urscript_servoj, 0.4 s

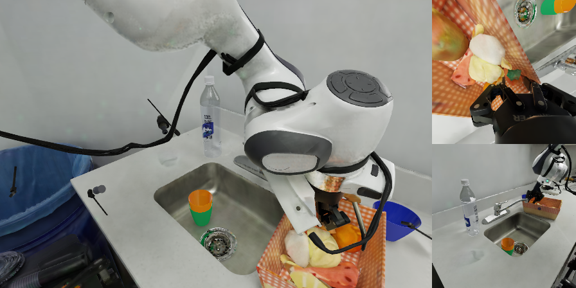R joints -20 21 -2 -120 36 152 -24, 605 -221 225, 35 15 -93, 43 85 30, 53. Camera 193 -345 614, 60 64 -49, 72 -69 -3
servoj([-0.3572, 0.3675, -0.0380, -2.0882, 0.6263, 2.6553, -0.4107])
rq_move(100)

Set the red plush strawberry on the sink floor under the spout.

servoj([-0.3610, 0.4063, -0.0242, -2.0685, 0.6443, 2.6792, -0.4262])
rq_move(99)
